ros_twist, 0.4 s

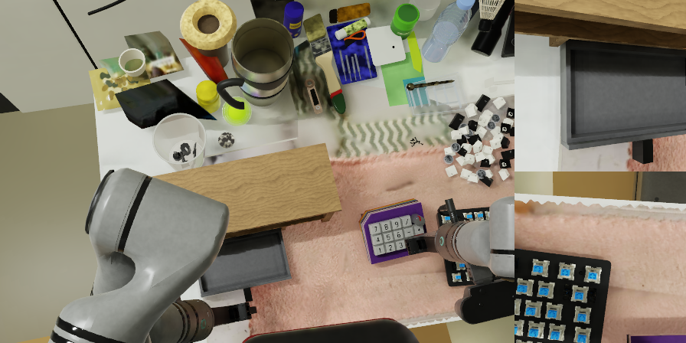R 232 -256 52, 17 1 -99, -11 99 -1, 16. L 155 61 58, 3 -42 -91, 5 -91 42, 0. Camera 126 36 989, 27 -4 -96, -14 -99 0

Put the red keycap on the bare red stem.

right_twist: {linear: {x: 0.000, y: 0.000, z: 0.002}, angular: {x: -0.01, y: 0.00, z: 0.00}}
right_gripper: {position: 0.028}
left_twist: {linear: {x: 0.000, y: 0.000, z: 0.000}, angular: {x: 0.00, y: 0.00, z: 0.00}}
left_gripper: {position: 0.000}
